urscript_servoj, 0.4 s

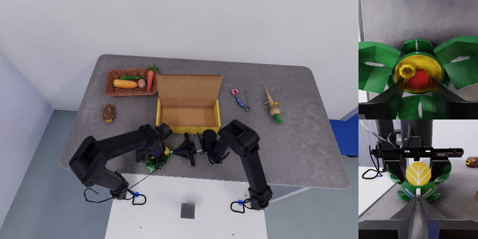R joints 42 128 40 80 -62 -7, 192 79 40, -25 96 -7, 97 25 -3, 6. L joints -41 82 44 -46 3 -142, 173 141 25, 1 -11 -99, 98 20 -1, 40. Camera -160 45 957, 50 2 -86, 7 -100 2
servoj([0.7300, 2.2345, 0.6984, 1.3978, -1.0856, -0.1287]) # right
rq_move(239) # right
servoj([-0.7237, 1.4291, 0.7618, -0.8084, 0.0569, -2.4734]) # left
rq_move(139) # left

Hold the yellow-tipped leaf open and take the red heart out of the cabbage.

servoj([0.7293, 2.2225, 0.7089, 1.4202, -1.1226, -0.1359]) # right
rq_move(255) # right
servoj([-0.7281, 1.4369, 0.7472, -0.7888, 0.0558, -2.4698]) # left
rq_move(137) # left
